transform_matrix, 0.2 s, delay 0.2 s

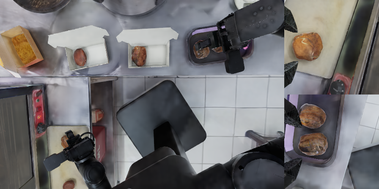R 226 -441 107, 1 0 -100, 29 96 0, 67. L 185 341 81, 9 57 -81, 99 -16 0, 63. Camera 255 -169 875, -7 11 -99, -55 -84 -5
right matrix: -0.957 0.290 0.005 0.226 0.290 0.957 0.001 -0.441 -0.005 0.003 -1.000 0.107; gripper: 0.067
left matrix: 0.129 0.987 0.092 0.185 0.803 -0.158 0.574 0.341 0.581 0.000 -0.814 0.081; gripper: 0.063

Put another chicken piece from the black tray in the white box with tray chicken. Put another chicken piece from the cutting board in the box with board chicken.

right matrix: -0.974 0.225 0.006 0.221 0.225 0.974 -0.001 -0.435 -0.006 0.000 -1.000 0.082; gripper: 0.076
left matrix: 0.126 0.988 0.087 0.187 0.802 -0.153 0.577 0.363 0.584 -0.003 -0.812 0.064; gripper: 0.095
